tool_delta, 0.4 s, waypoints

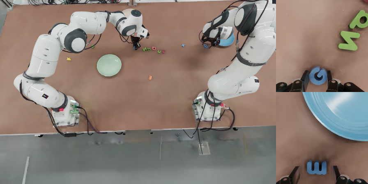R 590 1102 780, 1 100 0, 84 0 -54, 59. L -21 1109 767, -1 100 -1, 47 -1 -88, 32. Camera 1122, 0 95 31, 100 0 0

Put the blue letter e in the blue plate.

R508499516501499500501 L504499502500502501468
